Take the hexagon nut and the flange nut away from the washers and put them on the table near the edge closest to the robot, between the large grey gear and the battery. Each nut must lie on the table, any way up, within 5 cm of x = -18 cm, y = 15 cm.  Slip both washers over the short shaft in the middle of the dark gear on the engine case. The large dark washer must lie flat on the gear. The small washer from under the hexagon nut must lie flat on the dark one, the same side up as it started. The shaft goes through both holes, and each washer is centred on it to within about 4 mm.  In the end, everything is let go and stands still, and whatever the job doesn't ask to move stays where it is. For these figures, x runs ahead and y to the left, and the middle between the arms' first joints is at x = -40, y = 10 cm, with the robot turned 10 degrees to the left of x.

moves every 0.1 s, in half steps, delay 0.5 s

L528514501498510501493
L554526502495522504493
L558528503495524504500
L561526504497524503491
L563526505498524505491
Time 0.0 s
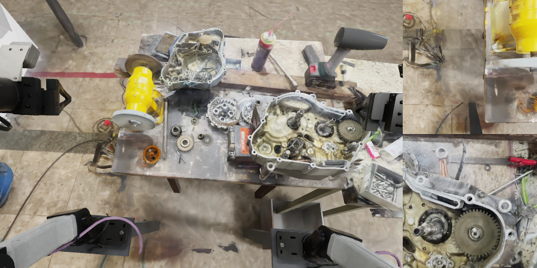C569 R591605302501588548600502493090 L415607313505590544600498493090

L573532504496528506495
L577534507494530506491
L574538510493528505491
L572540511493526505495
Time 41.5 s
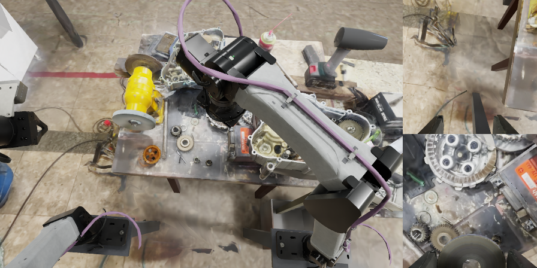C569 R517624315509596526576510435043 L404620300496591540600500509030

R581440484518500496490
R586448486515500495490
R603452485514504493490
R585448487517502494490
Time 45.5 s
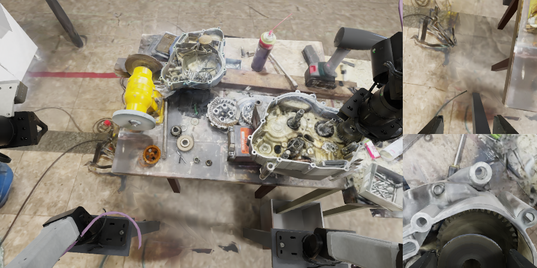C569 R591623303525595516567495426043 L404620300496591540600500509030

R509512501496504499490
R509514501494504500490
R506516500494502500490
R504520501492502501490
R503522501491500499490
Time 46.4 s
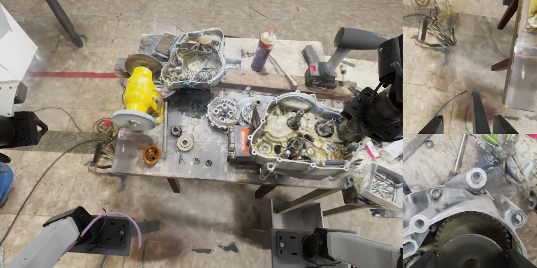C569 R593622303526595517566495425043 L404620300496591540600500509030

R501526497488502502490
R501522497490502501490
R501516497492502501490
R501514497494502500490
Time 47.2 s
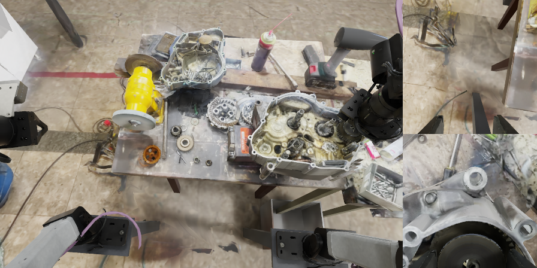C569 R593626304526596512565491425043 L404620300496591540600500509030

R501504497
hold
hold
R500500500498500501514
R500500500500500500506
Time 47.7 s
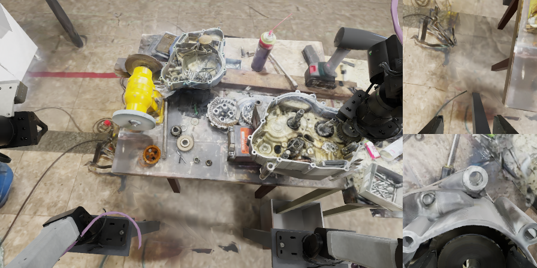C569 R593627304526596510565490425043 L404620300496591540600500509030

R500500500500500500505
R506502500
R506500500
R506500500
R506500500
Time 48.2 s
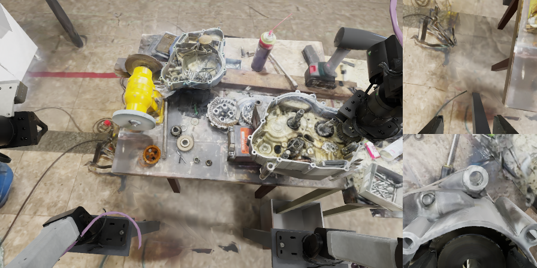C569 R592627303525596509566490425048 L404620300496591540600500509030

R506500500
R506500500
R506500500
R504500501
R504500501
R504500501
R504500501
R504500501
R504500501
R504500501
R504500501
R504500501
R503486501506500498500
R503472501512500498500
R499450503520500497500
R497430503528498496500
R481396507528494496500
R463370509527490497500
R430388512520486502500
R396434507510482509500
R381476504498480513500
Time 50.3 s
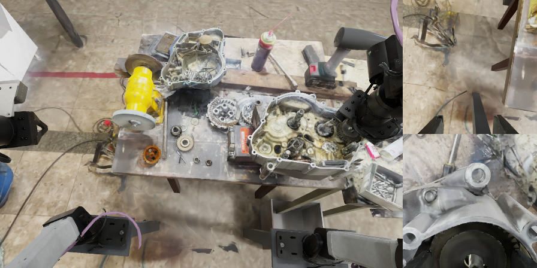C569 R593626304526596513566492425047 L404620300496591540600500509030

R406492499495486517500
R408490503500488517500
R401488503503488516500
R382488508506484517500
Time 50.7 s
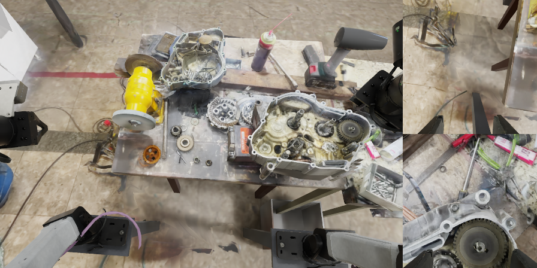C569 R588608308532591527569497428047 L404620300496591540600500509030

R402492505504486518500
R406492504504488518500
R400492506504488518500
R381490511504484518500
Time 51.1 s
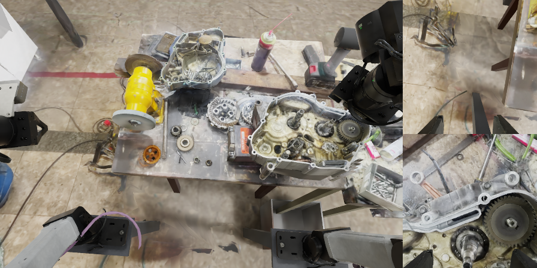C569 R577608310531591529573496432047 L404620300496591540600500509030

R401492503502486516500
R407494501502488516496
R402494499502486516500
R382492504502482518500
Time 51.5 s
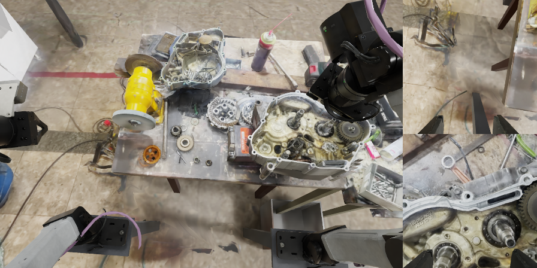C569 R566609313529590532577498436047 L404620300496591540600500509030

R402494499500486517500
R406496497498486518500
R402494499498486518500
R384494501500482517500
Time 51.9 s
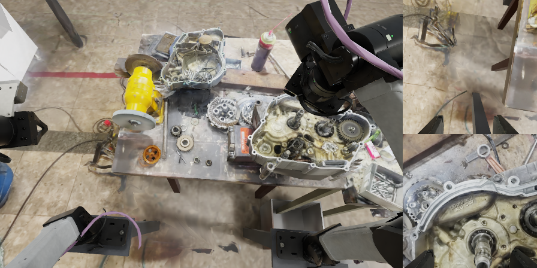C569 R557609316527590535580500440044 L404620300496591540600500509030

R404496492497484516500
R407508488494484513500
R406512491494484513500
R388516495495482515500
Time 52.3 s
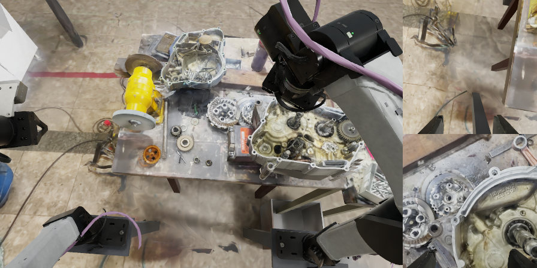C569 R546609320524589538583502444044 L404620300496591540600500509030

R407514488492484513500
R413522488490484514495
R413528488490484514495
R399540491489482512500
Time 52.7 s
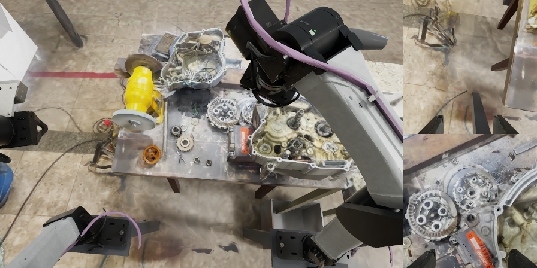C569 R535611323521589541586503449044 L404620300496591540600500509030

R409532488490482514500
R413540488490482514500
R419544488490482514500
R411558489490478514500
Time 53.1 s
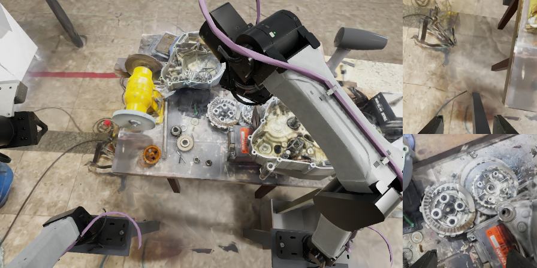C569 R526616326520589540588501453040 L404620300496591540600500509030

R417556483487478511500
R419564482487476511500
R418566484488476513500
R416576485488474513500
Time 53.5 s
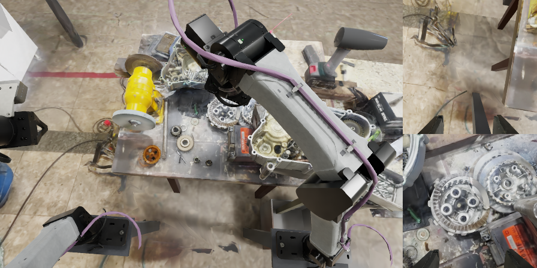C569 R519622329519589540590501456040 L404620300496591540600500509030

R422558483488478515500
R419562482488480515500
R417566483489484517500
R413580482488486515500
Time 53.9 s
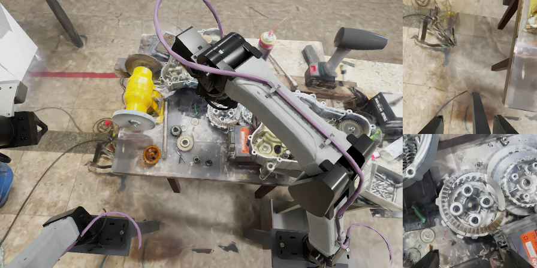C569 R513634331519590540592497462040 L404620300496591540600500509030

R422566477486486514500
R426566475486488515500
R429560474488488515500
R429562474489490517500
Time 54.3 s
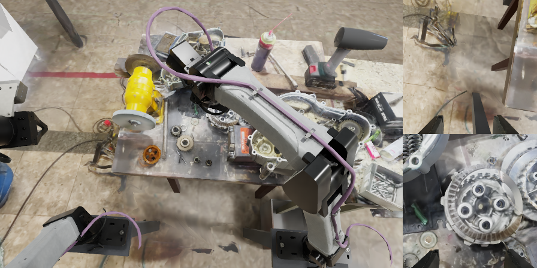C569 R509642333519590540594496465040 L404620300496591540600500509030

R429562474486490515500
R434548470486490515500
R441538470488490515500
R442528468489492517500
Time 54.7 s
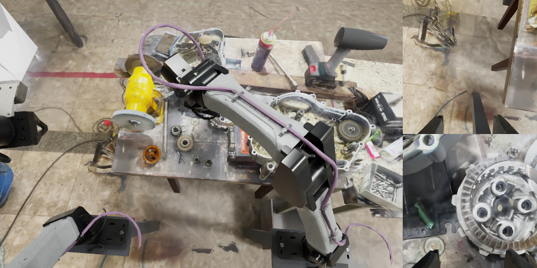C569 R505654334519590539594495466040 L404620300496591540600500509030

R441528466489492517500
R443530465486492515500
R445532464486492514500
R447532464486492514500
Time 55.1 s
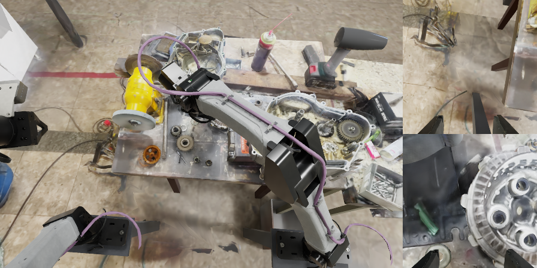C569 R503661335519590539594494467040 L404620300496591540600500509030

R447530464486492514500
R447524464486492515500
R449520463486490515500
R450516460486490514500
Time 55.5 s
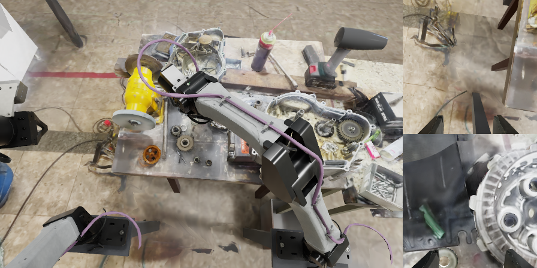C569 R502663336519590539594495467040 L404620300496591540600500509030

R452512460486492514500
R450510460486492514500
R450510460486490514500
R456508465488492513500
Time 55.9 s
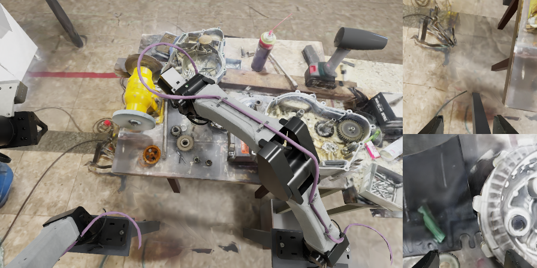C569 R501666336518590539594495467040 L404620300496591540600500509030

R468504475489494512500
R481500490493498509500
R492498496496500508500
R498496501
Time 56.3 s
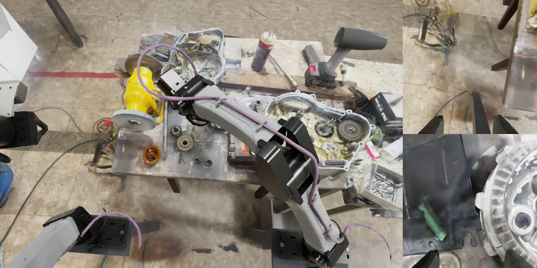C569 R499667335517591539595496468040 L404620300496591540600500509030

R502498499
R504498501
R504498501
R504498501
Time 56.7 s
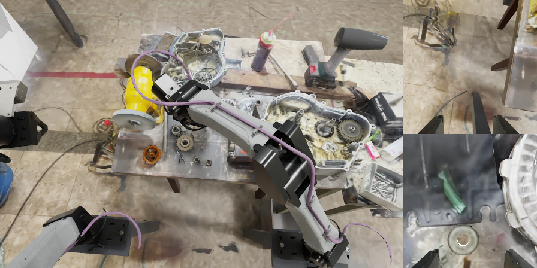C569 R494668331511593535596499471040 L404620300496591540600500509030

R504498501
R504498501
R504496501
R503496501
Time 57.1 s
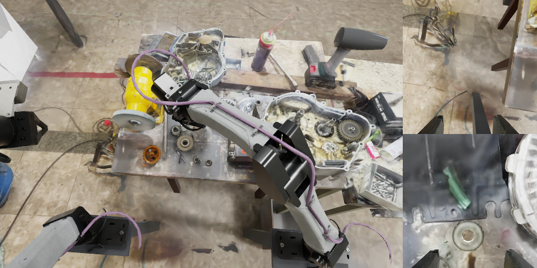C569 R494668331511593534596499471040 L404620300496591540600500509030

R501494502
R501492502
R499492503
R499492503
R491510512
R486526520
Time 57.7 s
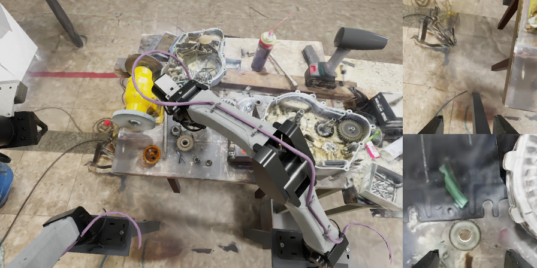C569 R495669331511593534596499471040 L404620300496591540600500509030

R481534524
R485546518
R496556508
R503554501
R504548499
R504544499
R504540499
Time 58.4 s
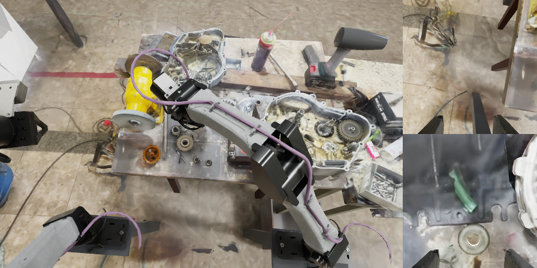C569 R492670333510593536596501471040 L404620300496591540600500509030

R507542495
R505540496
R502536499
R499528503
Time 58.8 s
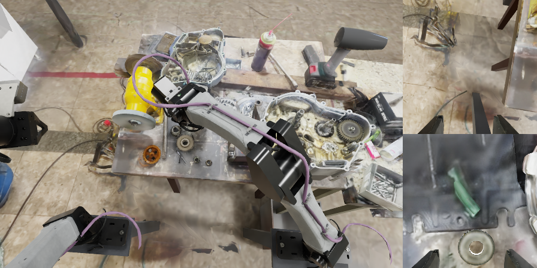C569 R493674332510593535596501471040 L404620300496591540600500509030

R499524503
R501524502
R502524499
R504524499
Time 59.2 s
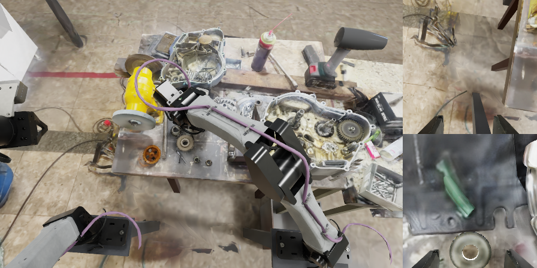C569 R493677332510593535596500471040 L404620300496591540600500509030

R504524499
R504524499
R504522499
R504516499
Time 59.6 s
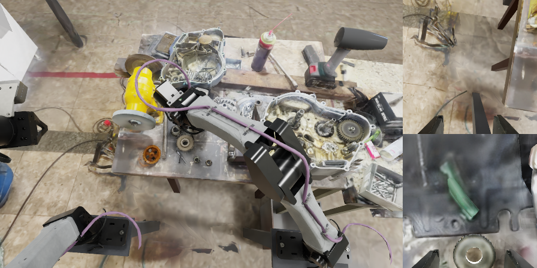C569 R493677332510593536596501471040 L404620300496591540600500509030

R502506499
R502504499
R502504499
R501504497
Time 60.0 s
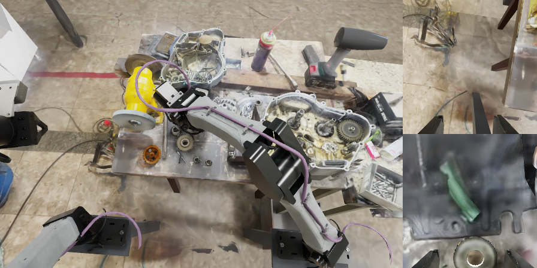C569 R493679332510593535596500471040 L404620300496591540600500509030

R501504497
R501504497
R502504499
R502504499
R502504499
R501504497
R501504497
R501504497497500499460
R502504499497500499460
R501504497497500499473
R501502497497500499473
R501502496497500499473
R501504496
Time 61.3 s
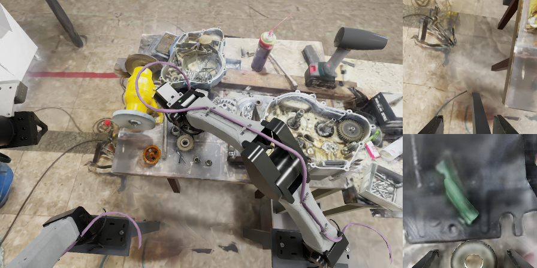C569 R493679333510593536596500471028 L404620300496591540600500509030

R501504497
R501502497
R501502497
R501502497
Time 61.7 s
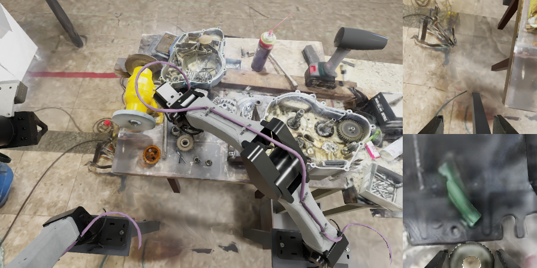C569 R493679333511593536596500471028 L404620300496591540600500509030

R501504496
R501504497
R501502497
R501502497
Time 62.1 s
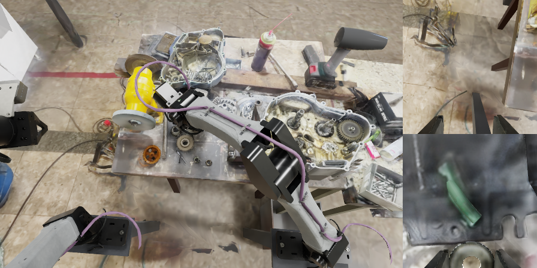C569 R493679333511593536596500471028 L404620300496591540600500509030

R501502497
R501502497
R501502497
R501502497
R497472499504500505490
R491442499508498510490
R487408500514498514490
R484376503517498519490
R486332509517502519490
R480338516520502520490
R478358521522502520490
R486348515519506519490
R509328507516512516490
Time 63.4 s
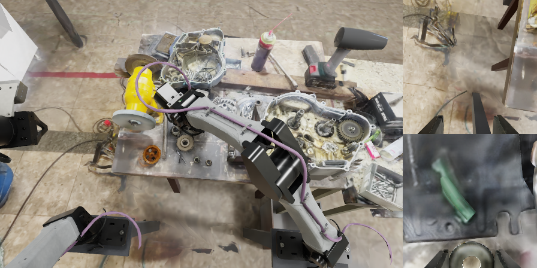C569 R495678331512593534596498471028 L404620300496591540600500509030

R503336509519510517490
R524324502518514515490
R521356499517510511490
R540340499517514511490
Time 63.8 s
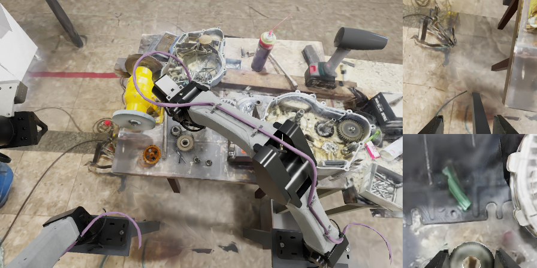C569 R495668331511593535595500470028 L404620300496591540600500509030

R533362503519512512490
R553340500521516512490
R538358506522512514490
R553338500524516513490
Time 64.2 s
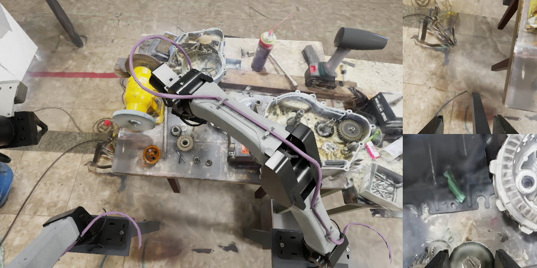C569 R496655330511593534594501466028 L404620300496591540600500509030

R541362502524512513490
R560346496523516511490
R546366498523512511490
R568354493526514512490
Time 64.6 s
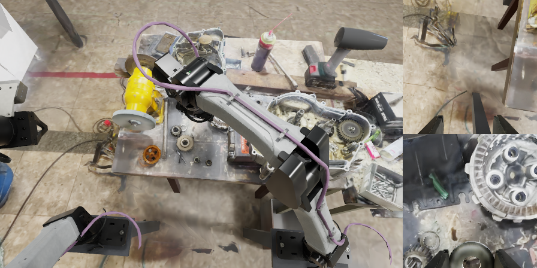C569 R501645328514594532592499462028 L404620300496591540600500509030

R590346483525518510490
R578362485525516510490
R581376484524516508490
R579394483522514507490
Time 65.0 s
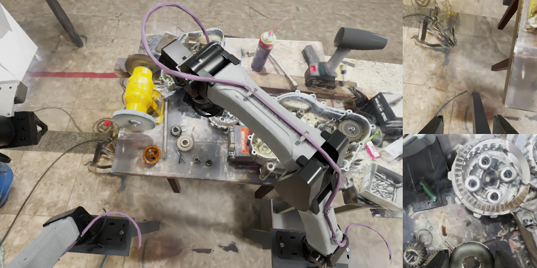C569 R508634327516593532590500456028 L404620300496591540600500509030

R586402480521514505490
R570410488521512505490
R573414485521512505490
R580422480521510505490
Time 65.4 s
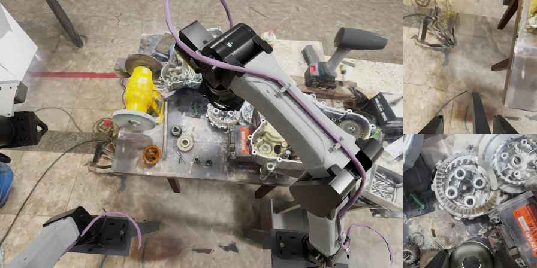C569 R519623324517593533586502450028 L404620300496591540600500509030

R595424475520512503490
R575422484523510505490
R570424488524508507490
R577438483520508503490
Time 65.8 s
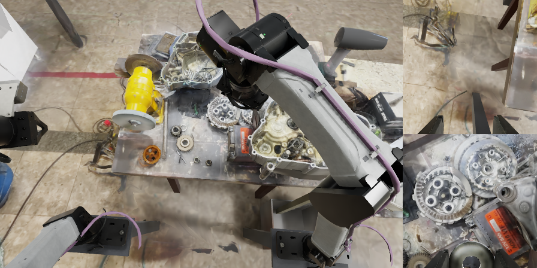C569 R527618322520593532584501445028 L404620300496591540600500509030

R591446476517508500490
R571442485522506503490
R567438487525504504490
R572442487522506503490
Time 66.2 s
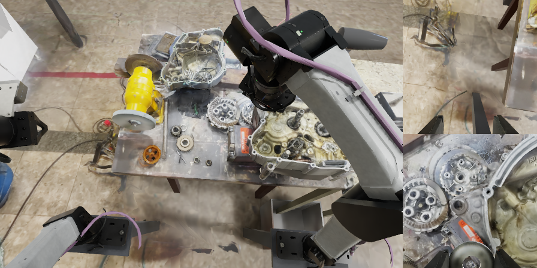C569 R540615318523593529579499439028 L404620300496591540600500509030

R587444482519508500490
R570444488522506501490
R568448482519504500490
R573450478518504498490
